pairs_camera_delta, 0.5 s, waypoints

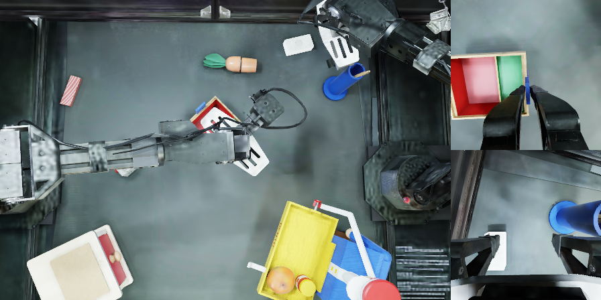R 241 -237 776, 21 5 98, 26 96 -10, 63. L 26 -17 745, 16 -7 98, 70 71 -6, 5. Camera 835, 4 -11 -99

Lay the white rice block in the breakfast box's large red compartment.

R: rotation rx=+0.0 ry=+0.0 rz=-0.1 grip=+1 | L: position x=+14 y=+3 z=+8 rotation rx=+1.7 ry=-2.5 rz=-18.5 grip=-5
